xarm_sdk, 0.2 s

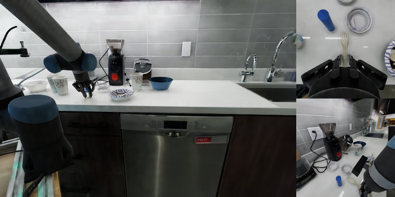R 357 -226 23, 21 -16 -97, -61 -80 0, 25. Camera -548 -57 310, 78 -52 -35, -56 -83 -1
arm.set_servo_cartesian([357.0, -226.0, 22.6, 179.8, -15.2, -37.2])
arm.set_gripper_position(251)

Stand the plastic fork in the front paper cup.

arm.set_gripper_position(1)
